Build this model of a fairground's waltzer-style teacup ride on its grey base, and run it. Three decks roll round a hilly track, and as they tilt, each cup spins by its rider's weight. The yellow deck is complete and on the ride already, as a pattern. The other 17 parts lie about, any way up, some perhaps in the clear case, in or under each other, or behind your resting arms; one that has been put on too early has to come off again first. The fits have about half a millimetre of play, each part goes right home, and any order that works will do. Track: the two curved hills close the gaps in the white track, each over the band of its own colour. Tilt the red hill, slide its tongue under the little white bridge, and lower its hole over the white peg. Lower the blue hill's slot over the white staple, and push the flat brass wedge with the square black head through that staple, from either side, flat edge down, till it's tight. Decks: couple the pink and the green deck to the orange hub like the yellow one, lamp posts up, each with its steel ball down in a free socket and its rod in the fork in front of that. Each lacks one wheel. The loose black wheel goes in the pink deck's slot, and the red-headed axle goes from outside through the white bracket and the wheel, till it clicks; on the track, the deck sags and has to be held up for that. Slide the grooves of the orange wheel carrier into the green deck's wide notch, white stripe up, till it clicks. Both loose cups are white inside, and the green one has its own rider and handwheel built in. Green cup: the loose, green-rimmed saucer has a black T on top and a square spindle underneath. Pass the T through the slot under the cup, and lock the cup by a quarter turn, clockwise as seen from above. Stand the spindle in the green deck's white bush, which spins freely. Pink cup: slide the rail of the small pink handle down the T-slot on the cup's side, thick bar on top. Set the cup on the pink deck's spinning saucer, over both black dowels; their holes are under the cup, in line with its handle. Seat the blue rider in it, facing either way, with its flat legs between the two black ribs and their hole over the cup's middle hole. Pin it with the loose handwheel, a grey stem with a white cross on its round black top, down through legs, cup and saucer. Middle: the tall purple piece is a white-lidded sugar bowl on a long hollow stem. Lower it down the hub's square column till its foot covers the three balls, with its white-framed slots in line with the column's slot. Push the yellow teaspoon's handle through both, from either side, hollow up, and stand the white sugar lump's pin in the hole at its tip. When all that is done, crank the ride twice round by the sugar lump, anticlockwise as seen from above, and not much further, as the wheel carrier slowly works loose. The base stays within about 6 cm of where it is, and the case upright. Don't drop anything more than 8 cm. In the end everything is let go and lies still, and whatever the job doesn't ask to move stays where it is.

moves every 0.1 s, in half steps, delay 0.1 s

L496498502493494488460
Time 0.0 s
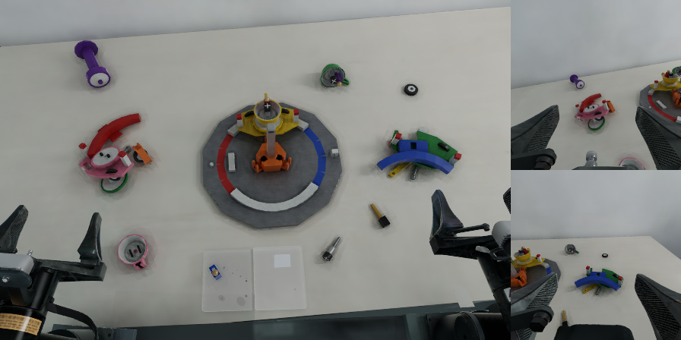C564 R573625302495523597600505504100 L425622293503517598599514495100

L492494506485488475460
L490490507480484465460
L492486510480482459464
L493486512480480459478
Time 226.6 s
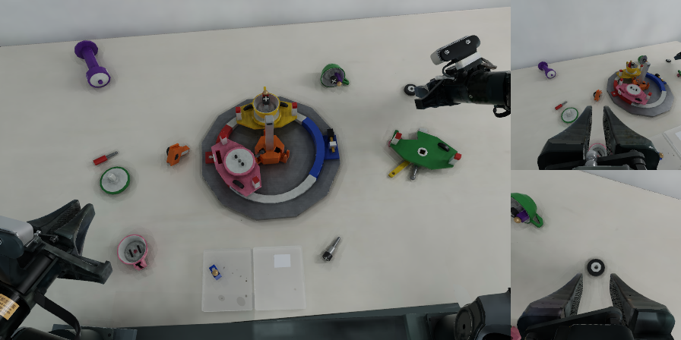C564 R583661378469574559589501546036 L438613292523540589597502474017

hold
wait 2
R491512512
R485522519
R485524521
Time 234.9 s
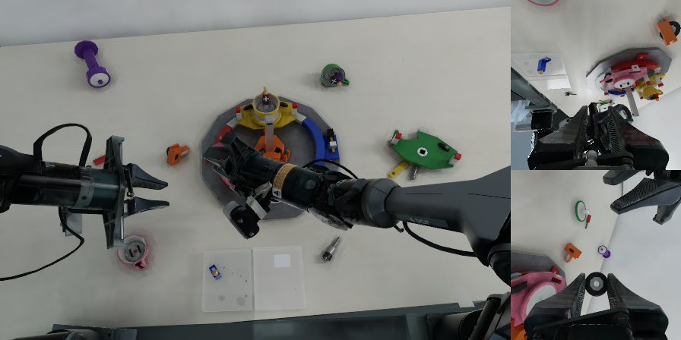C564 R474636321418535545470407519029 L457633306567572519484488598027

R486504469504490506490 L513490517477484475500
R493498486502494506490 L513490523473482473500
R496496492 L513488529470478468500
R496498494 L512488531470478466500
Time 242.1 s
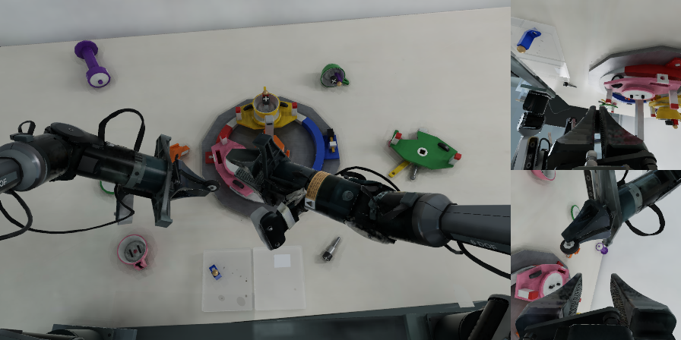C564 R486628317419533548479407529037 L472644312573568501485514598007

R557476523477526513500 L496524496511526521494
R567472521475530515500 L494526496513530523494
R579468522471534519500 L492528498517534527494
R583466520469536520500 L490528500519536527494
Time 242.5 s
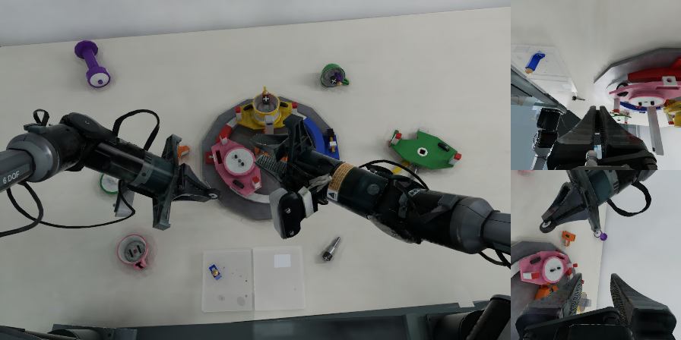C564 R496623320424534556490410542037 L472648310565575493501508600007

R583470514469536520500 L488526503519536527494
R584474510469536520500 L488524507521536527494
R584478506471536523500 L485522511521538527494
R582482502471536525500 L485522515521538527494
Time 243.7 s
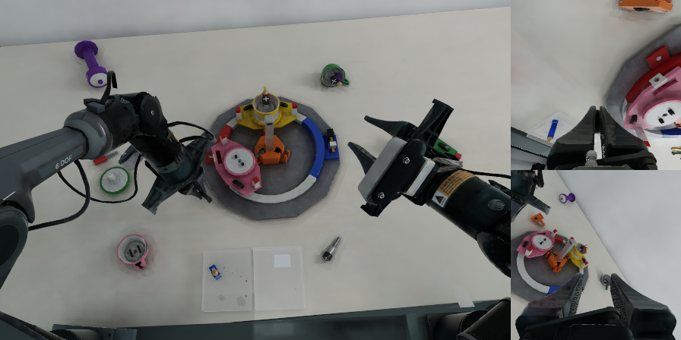C564 R533611320449538577551441563037 L468656316522597491560494580007

R566506471474532531500 L500496546527538521494
R564508469476532533500 L504494550529538521494
R560510467476532533500 L507492552529538521494
R556512467478532533500 L511490555531538522494
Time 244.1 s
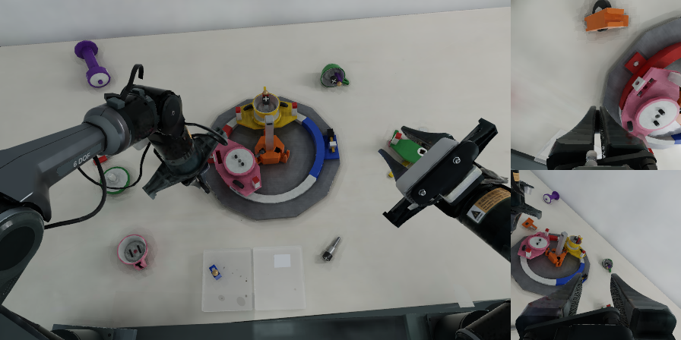C564 R544611315456539581570459558037 L467655321508600500575494566007

R552516465478530533500 L515484555531538520494
R550518462480530533500 L519482557531538520494
R548520462480530533500 L523478557531538520494
R544522462480530533500 L525476555531538518493
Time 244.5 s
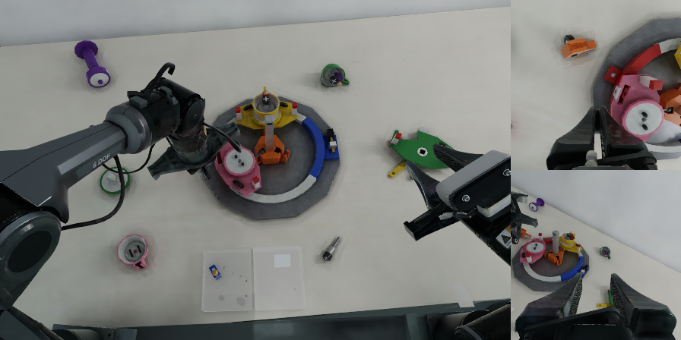C564 R553612309464540584585478547037 L469654329498599513587496549007

R527518473485520525500 L522480541523528511493
R521518475487518521500 L522484537520524509493
R519516477489516521500 L522486533518522509493
R519516477491516522500 L524486533518522509493
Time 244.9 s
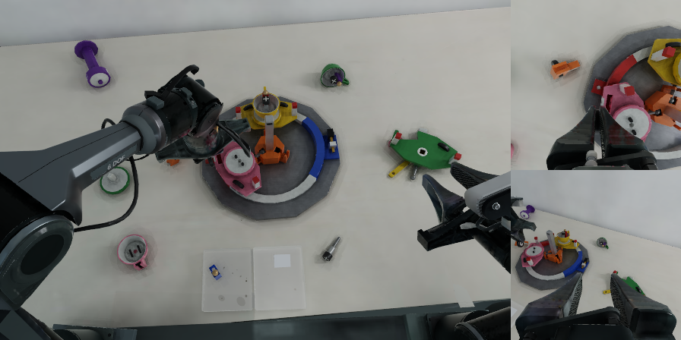C564 R558614304469541585593493537037 L471652334492597524593499536007

R515516481491512518500 L523486529518520507493
R509512488493508512500 L519496523514514503493
R504506494496504506500 L515504517510510498493
R502504498 L513510513508508498494
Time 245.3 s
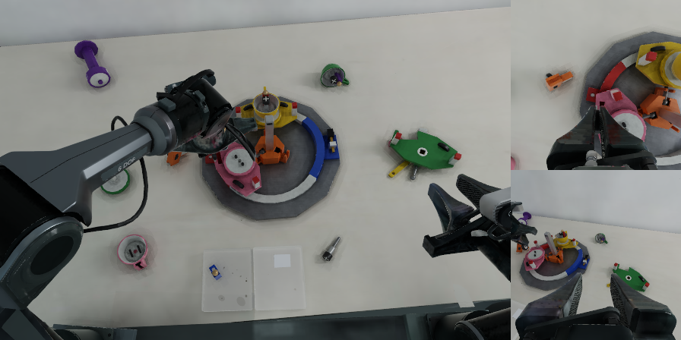C564 R560616302470542586595503531037 L473651338490595530596501529007

L512514509506506498493
L508514504504504498493
L508510502
L506506502
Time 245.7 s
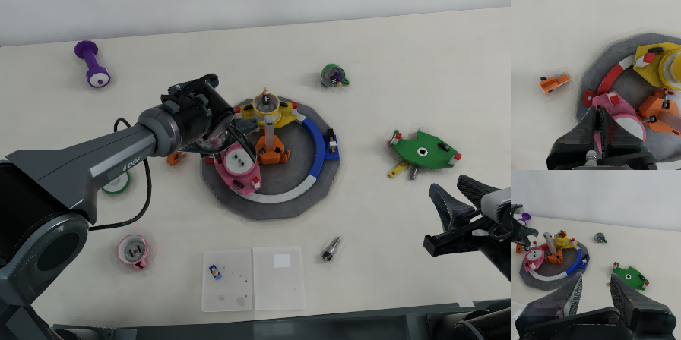C564 R560616302471542586595504530037 L474653339490594532596500528007

L508502502
L506502502
L506502502
L506502502
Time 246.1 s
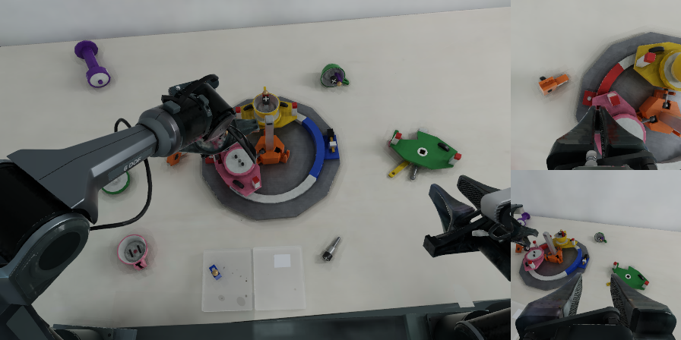C564 R560616302471542586595504530037 L474653339491594532596500528007

L506500502
L504500500
hold
hold
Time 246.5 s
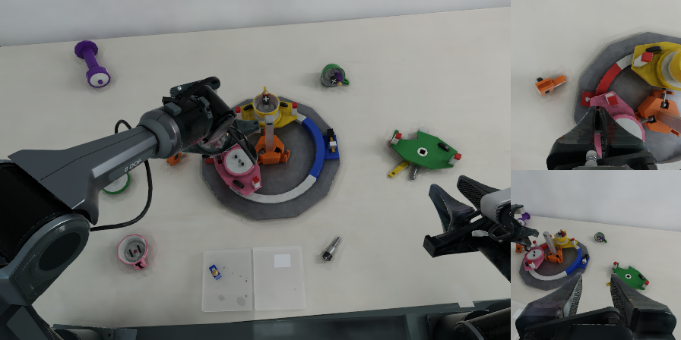C564 R560616302471543586595504530037 L475654339492594533596499526007

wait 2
L500502500500502502493
L498506498
L498508498
L498510498
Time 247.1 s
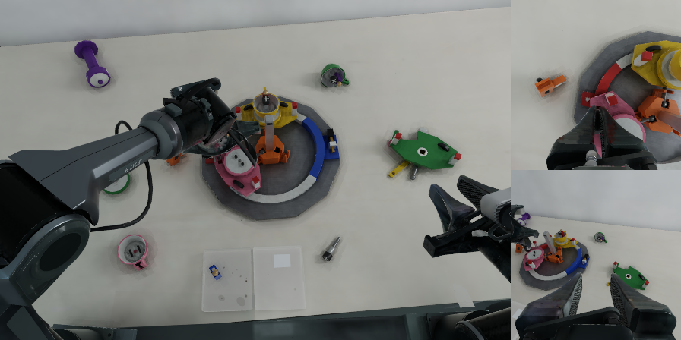C564 R560616302471543586595504530037 L474654339491594533597500525007

L500510500
L500510500
L500512500
L500516500
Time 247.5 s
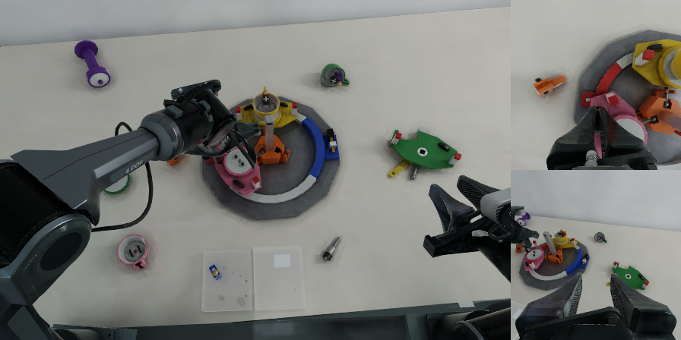C564 R560616302471543586595504530037 L474655339491594534597500525007

L500518500
L498520498
L500514500
L500508500
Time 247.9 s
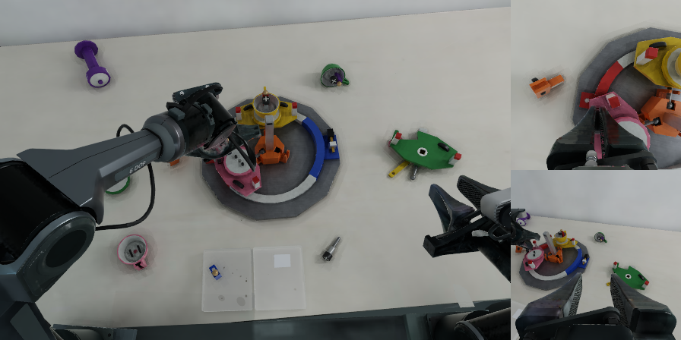C564 R560616302471543586595504530037 L475657339491594534597500525007

L500506500
L500504500
hold
hold
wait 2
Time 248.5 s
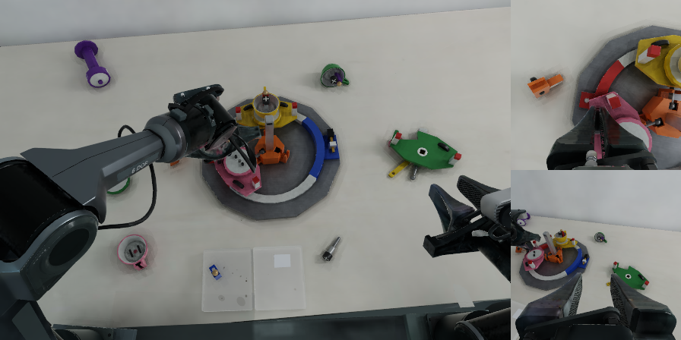C564 R560616302471543586595504530037 L475658339491594533597500525007

hold
hold
L500500502500500500514
L500500502500500500505
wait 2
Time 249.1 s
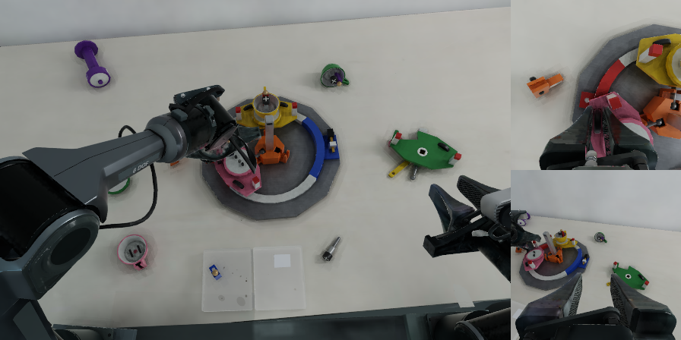C564 R560616302471543586595504530037 L474658339491594533597500525013

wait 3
L500486496
L501476488
L493462486498494498500
L487450483498488496500
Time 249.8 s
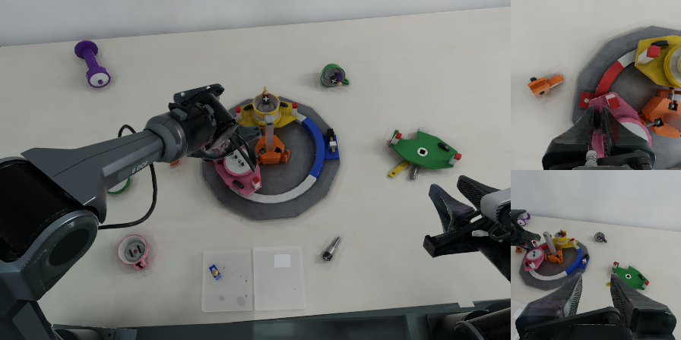C564 R560616302471543586595504530037 L474657339491594533597500525012

L468462492494476492500
L452480500493464488500
L440494507491456486500
L436500507491452484500
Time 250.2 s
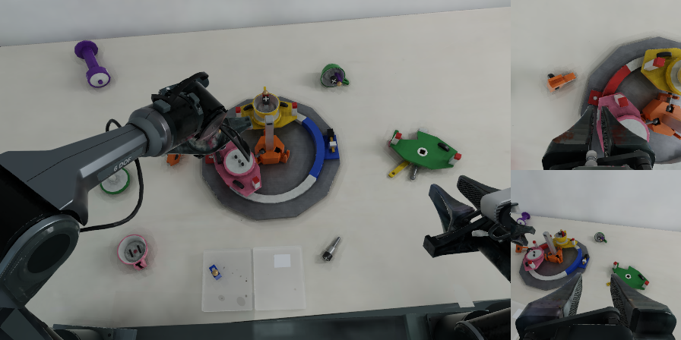C564 R560616302471543586595504530037 L470652338490595530593498536012

L438500505491452484500
L438502503491452484500
L440504499491454484500
L440504499491454484500
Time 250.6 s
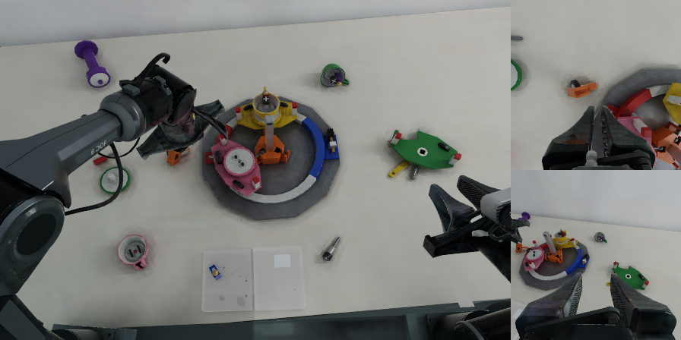C564 R560616302471543586595504530037 L459653341491597524581493559012

L442504495491452482500
L440506493491452482500
L442508491491452484500
L444508489491454484500
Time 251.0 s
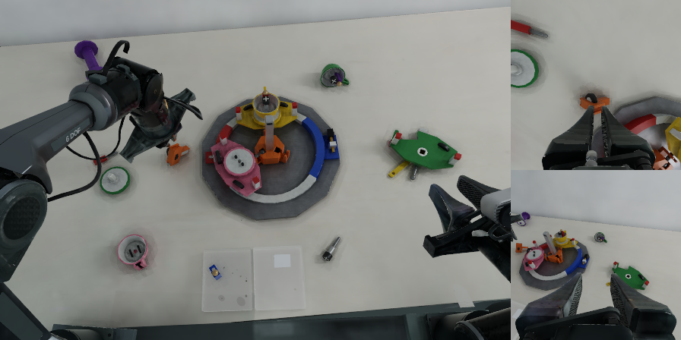C564 R560616302471543586595504530037 L449653343494598519562489577012

L445506487491454484500
L445508487489454481500
L447508485489452481500
L449508485491452482500
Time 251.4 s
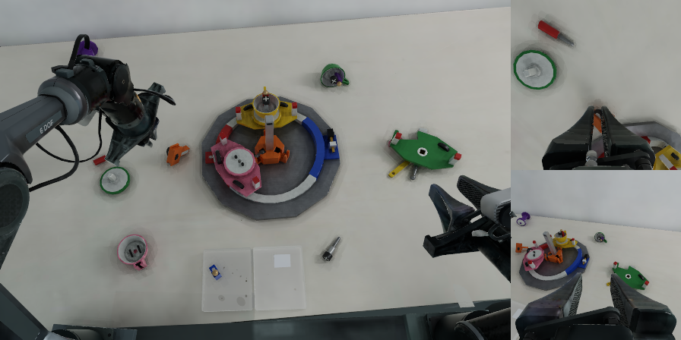C564 R560616302471543586595504530037 L439654343498599515540487591012

L451508484491452482500
L451508484491454482500
L451508482491454482500
L451508482491454482500
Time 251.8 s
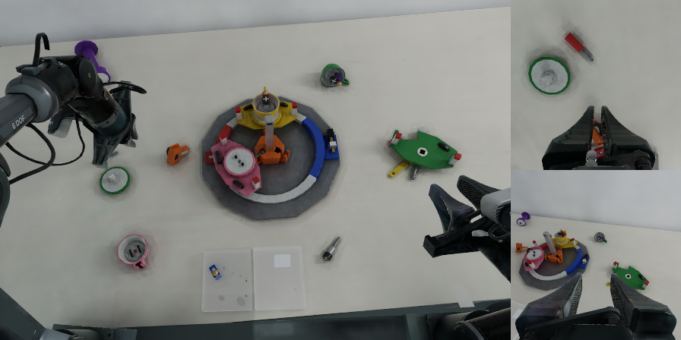C564 R560616302471543586595504530037 L430654343503599513515487598012

L453510482491452480500
L455508482491452480500
L457508480491454480500
L457508478491454480500
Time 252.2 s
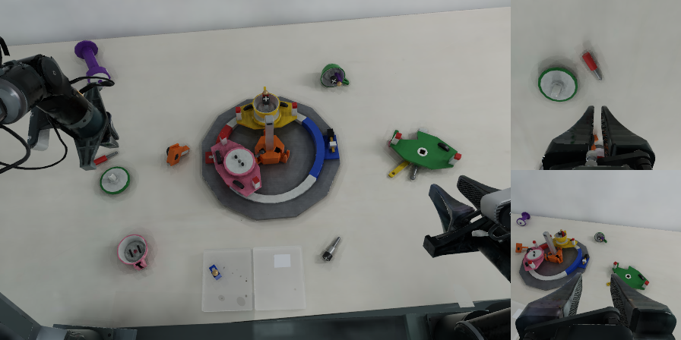C564 R560616302471543586595504530037 L421654342509599513488488599012

L457508478493454480500
L457508480493454480500
L475508483493468484500
L479508483495472486500
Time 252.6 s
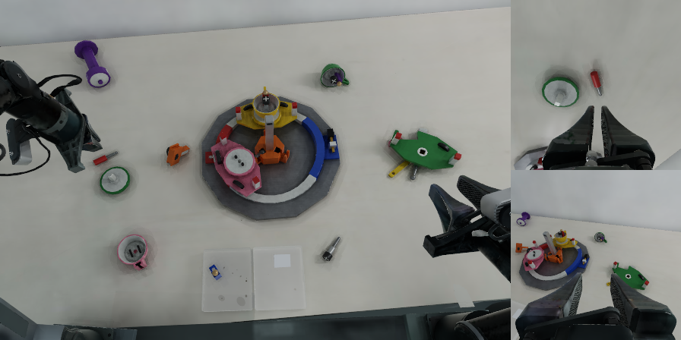C564 R560616302471543586595504530037 L412654341514598514464492593012

L481506483495472486500
L483506483495472486500
L487506485495478488500
L495512488495484490500
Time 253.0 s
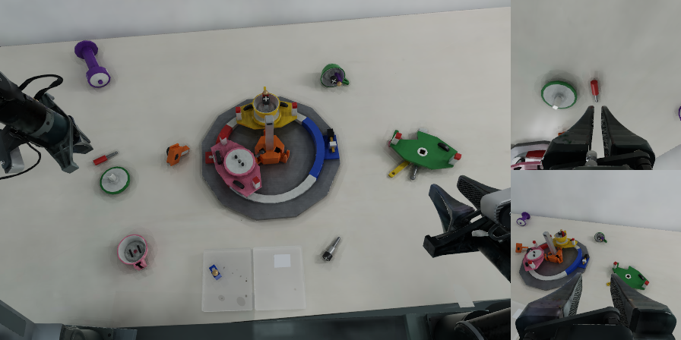C564 R560616302471543586595504530037 L408654340517597516452494587012

L498518490497486490500
L500520490497486490500
L498522492496486492500
L496522494498486492500
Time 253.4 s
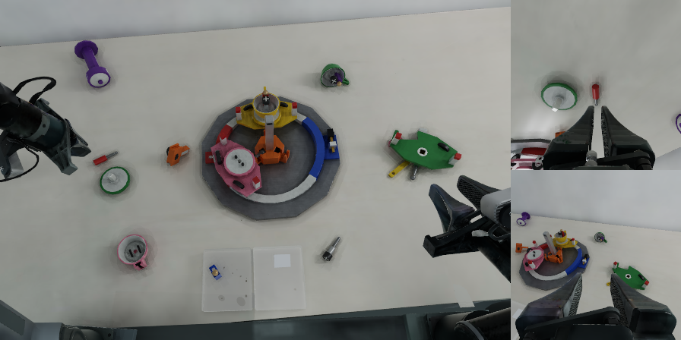C564 R560616302471543586595504530037 L407656339520597515446497584012

L498518496498488494500
L500512496498492494500
L502508494498494496500
L502506494498494496500
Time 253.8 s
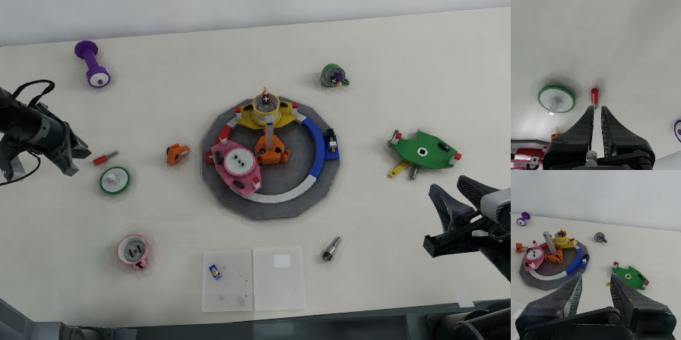C564 R560616302471543586595504530037 L406658339520597516443498582012

L504506494498496496500
L504506494498496496500
L502504496
L502504496
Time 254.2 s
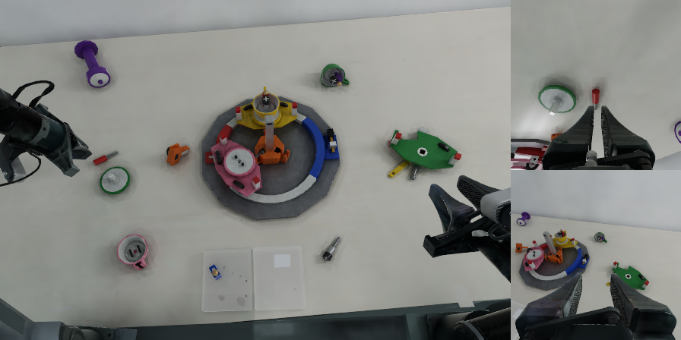C564 R560616302471543586595504530037 L406658339521596516442499582012

hold
hold
hold
hold
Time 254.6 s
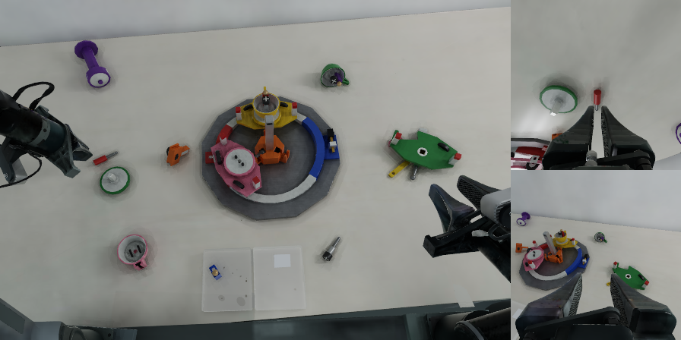C564 R560616302471543586595504530037 L406659338522596516442500581012

L500500500500500500514
L500500502500500500514
L500500500500500500507
hold
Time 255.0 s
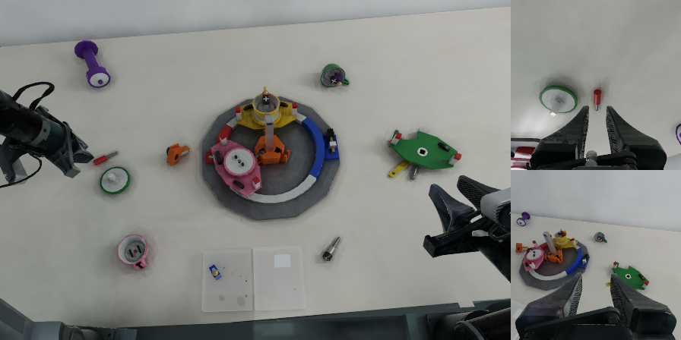C564 R560616302471543586595504530037 L406659338522596515442500581025

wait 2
L504516504
L508530506500502502500
L510532504
L510530504
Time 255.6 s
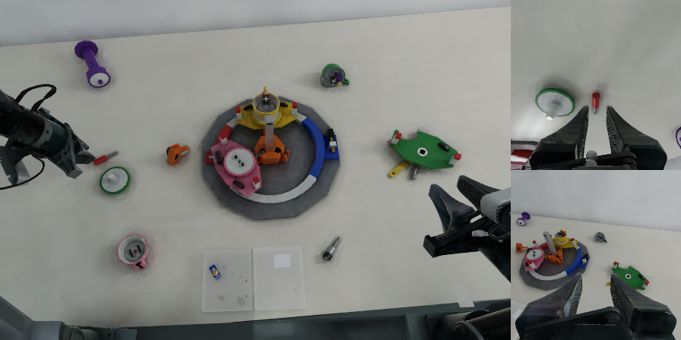C564 R560616302471543586595504530037 L406661338521596516441500580025

L512526505
L512520505
L512518505
L512516503500506500500
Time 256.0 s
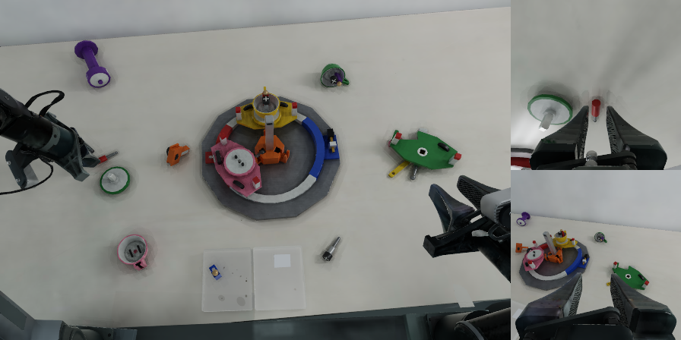C564 R560616302471543586595504530037 L407665339521597516440500580025

L510518502500506500500
L510516502500506500500
L510514502
L510512502
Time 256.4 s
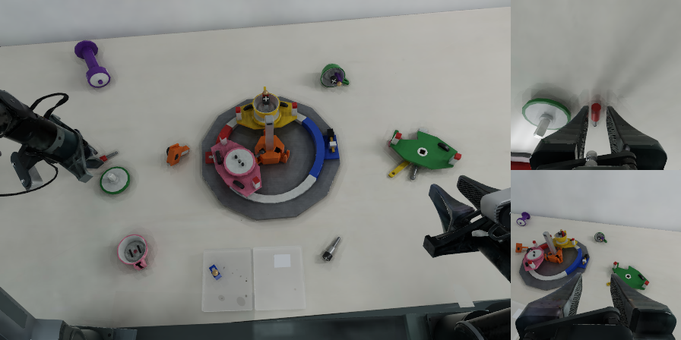C564 R560616302471543586595504530037 L407668339521596515440500580025

L510510502
L508506500
L508504500
L508502500
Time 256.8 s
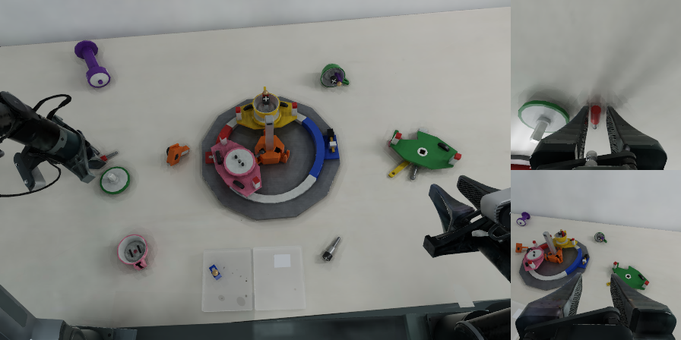C564 R560616302471543586595504530037 L408669340521596515441500580025

L506502500
L506502498
L506500500
L504500500
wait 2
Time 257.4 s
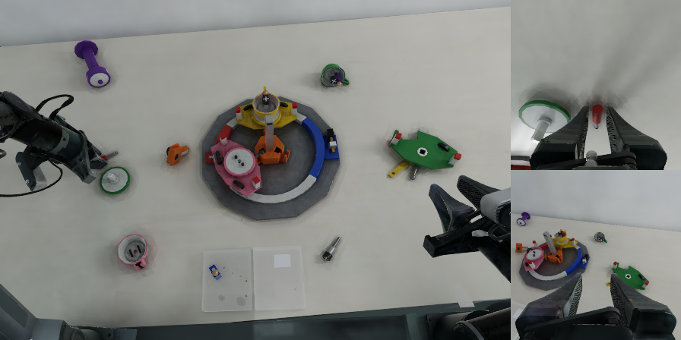C564 R560616302471543586595504530037 L409669340521597515442500581025

L500500500500500500475
L500500500500500500475
L500500500500500500488
L500500500500500500490
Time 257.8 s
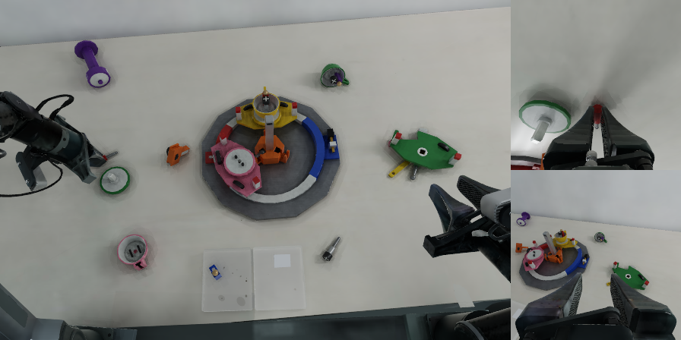C564 R560616302471543586595504530037 L409669340521597515442500582011

L500500500500500500490
L500500500500500500490
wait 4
L500488498
L502476496
L504454498
L506432498
L540422502502508498490
L574418504504516496490
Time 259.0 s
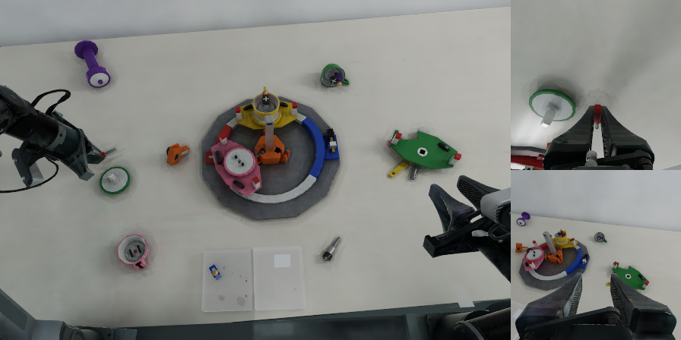C564 R560616302471543586595504530037 L410664340522596515443500582011

L592438503506520494490
L594458499506518494490
L590472498506516494490
L560484495504510494490
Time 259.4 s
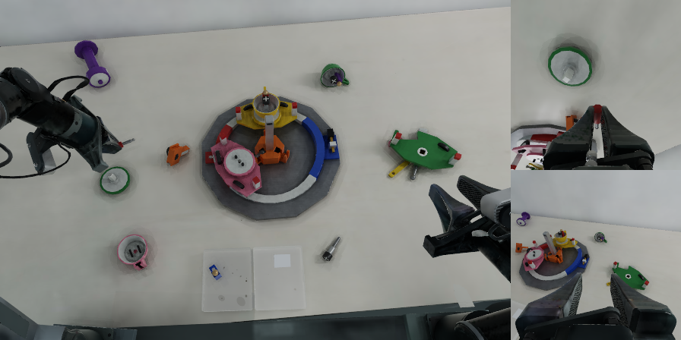C564 R560616302471543586595504530037 L424655340526595515453499588011

L558488493504510494490
L567492489506512494490
L581492486508516494490
L563492491506512496490
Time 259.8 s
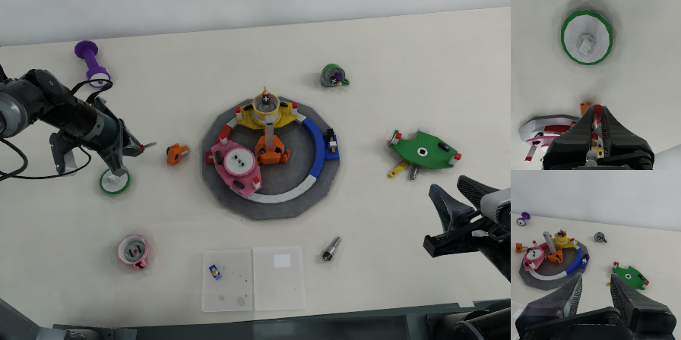C564 R560616302471543586595504530037 L436655338530594513459500591011

L559496489506512496490
L565500483506514494490
L571504480506514494490
L557502485506512496490
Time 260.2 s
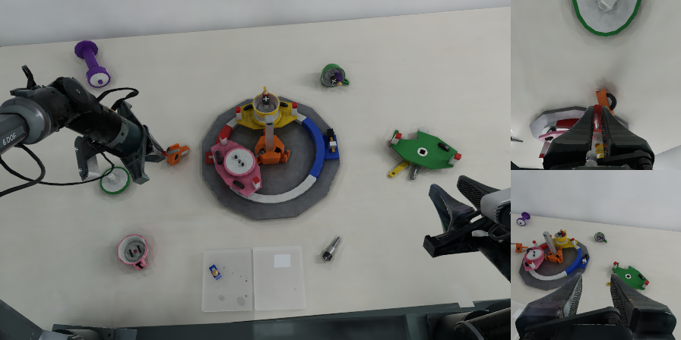C564 R560616302471543586595504530037 L447656335534593512467500594011

L544506492506508496490
L534512496506506498490
L530514495504504498490
L524516495
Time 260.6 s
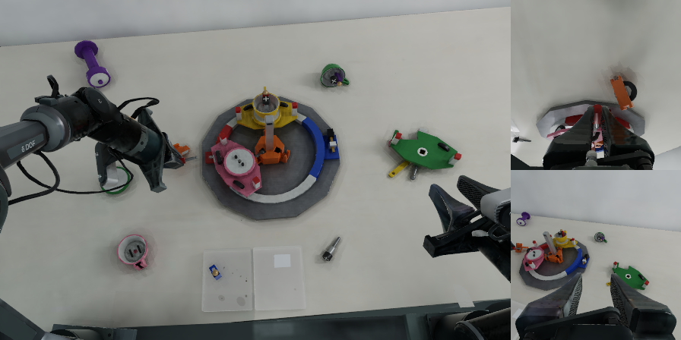C564 R560616302471543586595504530037 L455658333536592513472498596011

L520516495502502498490
L512510499
L512508503
L512506505
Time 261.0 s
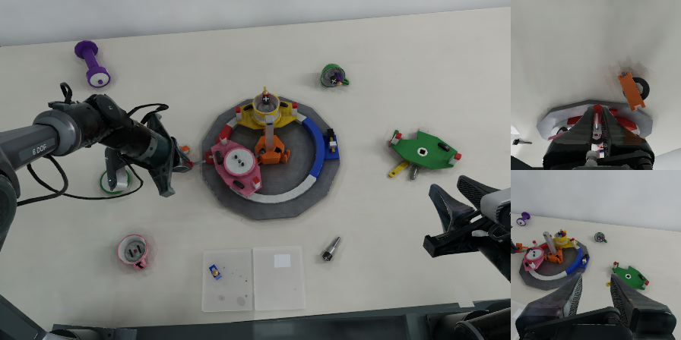C564 R560616302471543586595504530037 L458661332537592513473497596011

L514506505
L516506507
L516504509
L511500511
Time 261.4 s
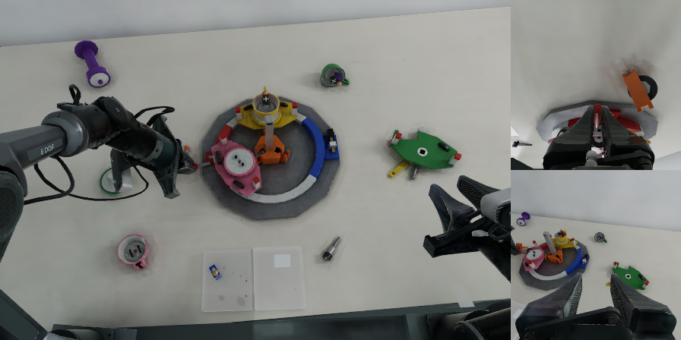C564 R560616302471543586595504530037 L460662332537592512474498597011

L505496510
L503494510
L502494510
L502494510
L502494510
L502496508
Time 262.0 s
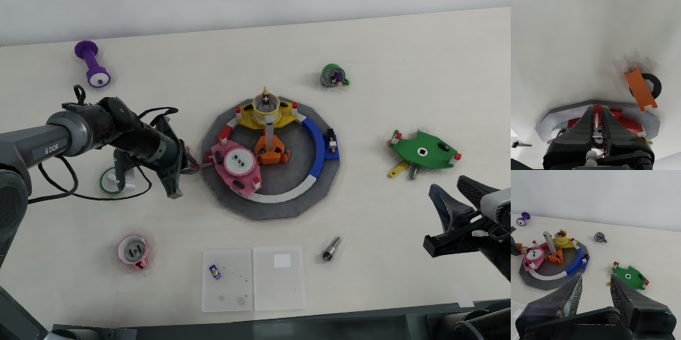C564 R560616302471543586595504530037 L461663332537592512474497597011

L502498506
hold
hold
hold
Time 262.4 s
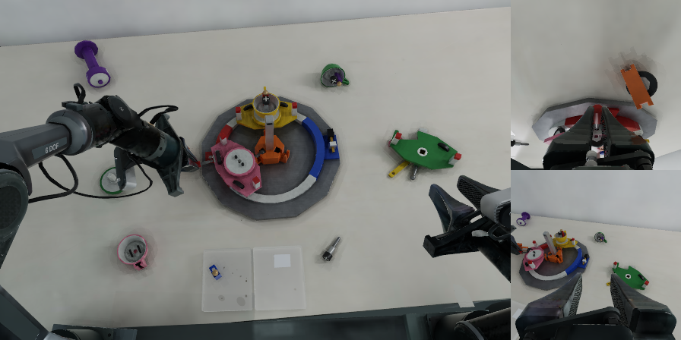C564 R560616302471543586595504530037 L461662333537592513473497596011

hold
L502498498498500502490
L502498498498502504490
L504498498
L502500498
L504502498
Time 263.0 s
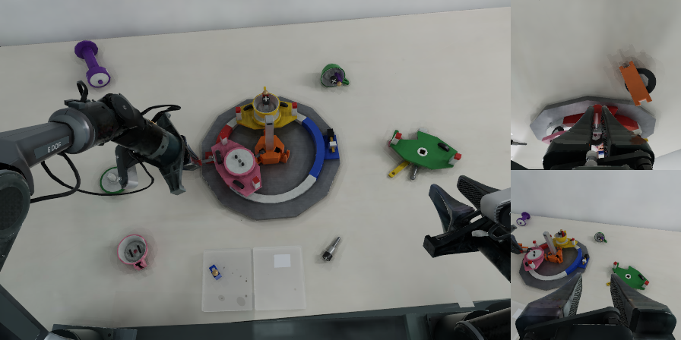C564 R560616302471543586595504530037 L462662334536592513472497596011

L504502498
L504500498
L504500498
hold
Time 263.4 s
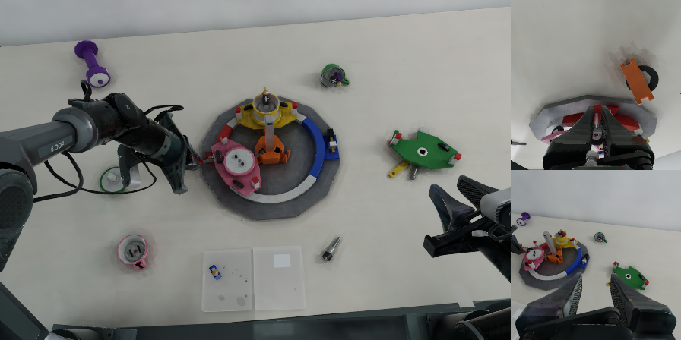C564 R560616302471543586595504530037 L463662334536592513473497596011

hold
hold
hold
hold
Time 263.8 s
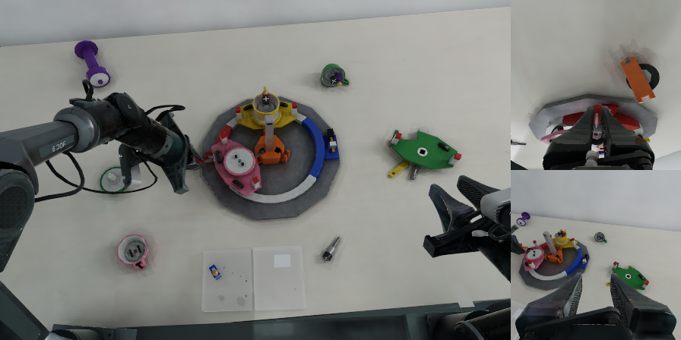C564 R560616302471543586595504530037 L463662334536593513473497596011

hold
hold
hold
hold
